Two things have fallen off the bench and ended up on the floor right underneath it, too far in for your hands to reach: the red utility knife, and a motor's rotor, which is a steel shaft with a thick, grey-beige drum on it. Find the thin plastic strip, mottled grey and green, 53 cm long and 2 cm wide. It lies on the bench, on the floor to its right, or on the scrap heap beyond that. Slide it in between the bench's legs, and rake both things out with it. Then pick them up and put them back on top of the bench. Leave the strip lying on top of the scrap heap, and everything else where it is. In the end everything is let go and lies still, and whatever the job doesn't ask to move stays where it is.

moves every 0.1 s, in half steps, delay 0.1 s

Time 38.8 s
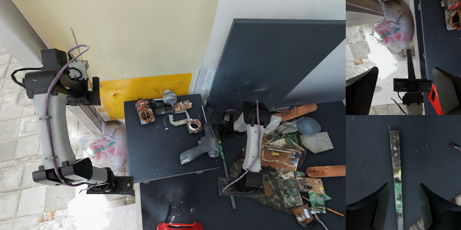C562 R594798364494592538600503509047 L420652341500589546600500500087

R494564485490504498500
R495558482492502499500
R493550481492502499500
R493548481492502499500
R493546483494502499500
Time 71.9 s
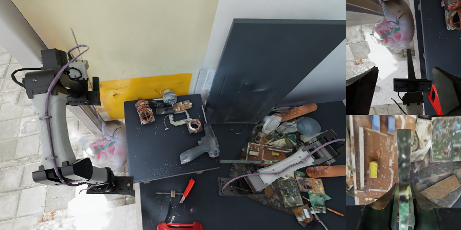C562 R684769308548588499497501400017 L420652341500589546600500500087

R548518453501498508490
R557522447501498510490
R546516453501500508490
R543518451499500508490
R543524451499498510490
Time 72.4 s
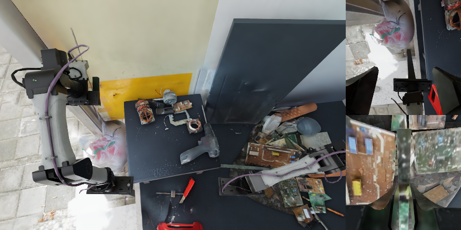C562 R693772298544590498494501400017 L420652341500589546600500500087

R549530448499498510490
R550536440501502508490
R549542438501502508490
R536536456501500506490
R533546465501500506490
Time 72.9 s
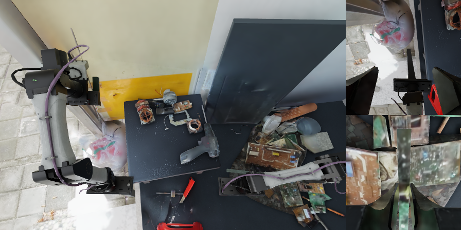C562 R703780287540592497490501401017 L420652341500589546600500500087

R532552469
R538566470500500500490
R533572467500502498490
R523550476
R526542482499502496490
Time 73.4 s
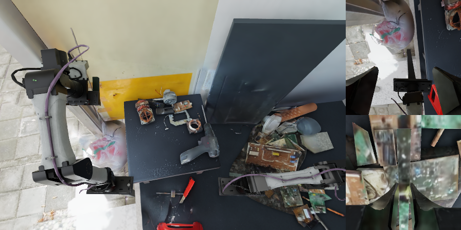C562 R707793282537593496488500401017 L420652341500589546600500500087

R534534485501502494490
R538536484501502492490
R526528482
R518526483
R522522487
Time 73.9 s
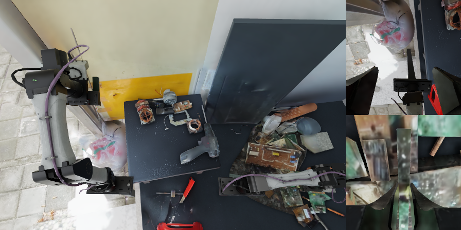C562 R710799280537593495486500401017 L420652341500589546600500500087

R527520488499500494490
R523520489
R518520487
R516520485499502496490
R516518485
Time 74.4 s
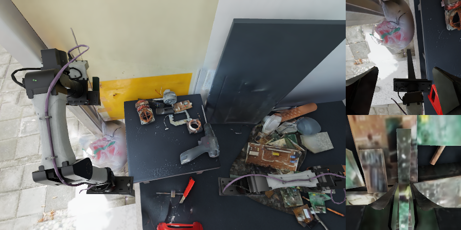C562 R713803279539592495486500401017 L420652341500589546600500500087

R516516485
R514510488
R513506490
R506506489
R506506489
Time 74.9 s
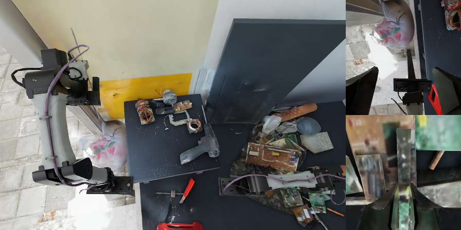C562 R714804279540592495486501401017 L420652341500589546600500500087

R507508491
R506508489
R505506491
R501508494
R499506496
R497506496
